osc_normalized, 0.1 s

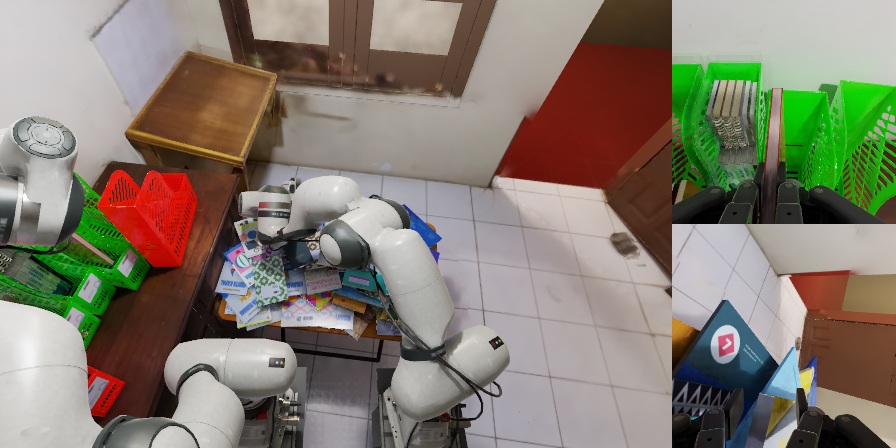R 607 23 85, 31 -82 -48, 23 -42 88, 48. L 262 663 537, 14 70 -70, 99 -17 3, 13. Camera -151 20 1129, 56 0 -83, 1 -100 1

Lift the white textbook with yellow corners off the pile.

[0.000, -0.001, 0.003, -0.010, -0.005, -0.002, -0.08, -0.003, -0.016, -0.067, 0.000, 0.000, 0.000, 0.99]
